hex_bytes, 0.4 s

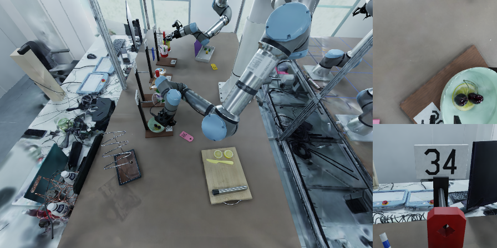R -190 752 1562, -90 42 13, 15 0 99, 17. L -125 884 649, -24 96 12, -82 -27 50, 25. Camera 996, 2 80 59, 100 -2 0

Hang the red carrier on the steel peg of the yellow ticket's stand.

8167FA833800800800FE7800800800800800800B3B
